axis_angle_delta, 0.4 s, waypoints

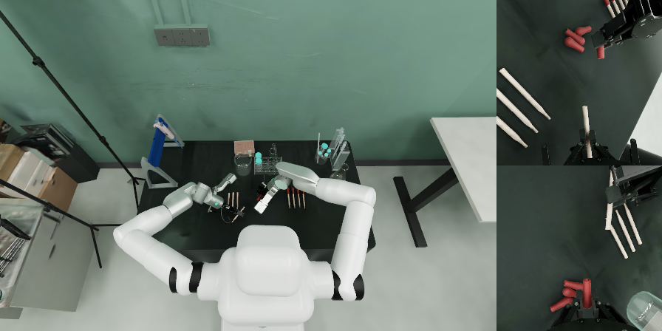R 451 7 72, 9 39 -92, 45 81 38, 12. L 361 115 62, -2 -62 -78, -47 -68 56, 5. Camera -120 35 1283, 53 3 -85, 4 -100 -1

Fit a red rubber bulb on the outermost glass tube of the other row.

right position: -2.3 1.7 -0.5; rotation: 0.84 -0.38 -0.39 15.0; gripper: 0.0
left position: -0.2 -1.9 0.1; rotation: -0.56 0.34 -0.76 9.7; gripper: 0.0
